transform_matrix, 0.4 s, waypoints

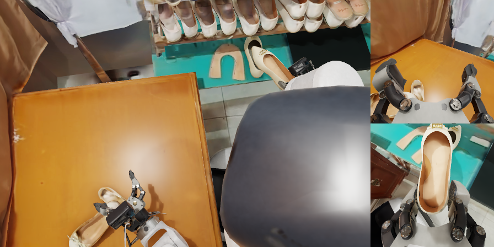R -45 -518 6, 63 -46 -63, -61 -79 -2, 58. L 435 69 193, 87 -50 0, -50 -87 1, 120. Camera 218 31 1030, 7 -24 -97, -96 -28 0
right matrix: 0.485 -0.608 0.628 -0.045 -0.395 -0.794 -0.463 -0.518 0.780 -0.023 -0.625 0.006; gripper: 0.058
left matrix: 0.004 -0.496 0.869 0.435 0.013 -0.868 -0.496 0.069 1.000 0.013 0.003 0.193; gripper: 0.120

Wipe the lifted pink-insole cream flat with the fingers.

right matrix: 0.296 -0.862 0.411 -0.057 -0.546 -0.506 -0.668 -0.575 0.784 -0.026 -0.621 -0.028; gripper: 0.019
left matrix: 0.003 -0.495 0.869 0.435 0.014 -0.869 -0.495 0.069 1.000 0.014 0.004 0.193
